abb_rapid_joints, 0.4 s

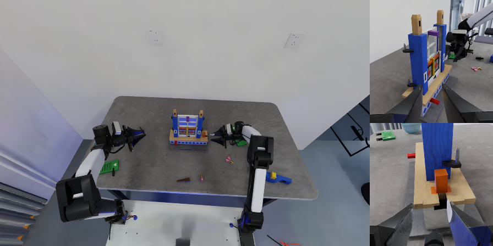R joints -2 134 98 -50 -73 -83, 452 -157 85, 4 95 -30, 99 -7 -8, 37. L joints 17 78 47 1 76 30, 342 229 243, 49 -86 -14, -87 -49 1, 22. Camera -105 -5 890, 64 3 -77, 5 -100 1
T_ROB_R: MoveAbsJ [-1.7,133.6,98.3,-49.9,-73.3,-83.4], vmax, fine, tool0;
T_ROB_R: g_MoveTo 37.1;
T_ROB_L: MoveAbsJ [16.7,78.0,46.6,1.4,75.6,30.0], vmax, fine, tool0;
T_ROB_L: g_MoveTo 22.3;

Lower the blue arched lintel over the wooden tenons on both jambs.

T_ROB_R: MoveAbsJ [-6.6,119.6,79.0,-33.4,-67.2,-66.4], vmax, fine, tool0;
T_ROB_R: g_MoveTo 38.2;
T_ROB_L: g_MoveTo 23.2;
